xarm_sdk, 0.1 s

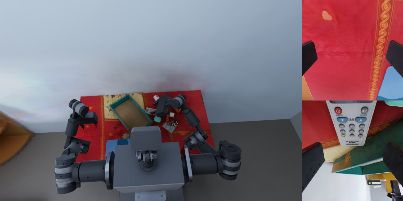R 497 -54 67, 20 61 -77, -95 32 0, 72. L 372 416 91, -2 0 -100, 3 -100 0, 86. Camera -168 -16 1268, 53 -2 -85, -6 -100 -2
right.set_servo_cartesian([496.7, -53.5, 67.5, 179.8, 40.1, -108.6])
right.set_gripper_position(708)
left.set_servo_cartesian([372.4, 416.1, 91.4, 179.9, 1.4, 1.9])
left.set_gripper_position(850)

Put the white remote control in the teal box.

right.set_servo_cartesian([497.9, -53.4, 53.8, 179.9, 40.1, -108.4])
right.set_gripper_position(689)
left.set_servo_cartesian([372.2, 416.3, 91.4, 179.9, 1.5, 1.9])
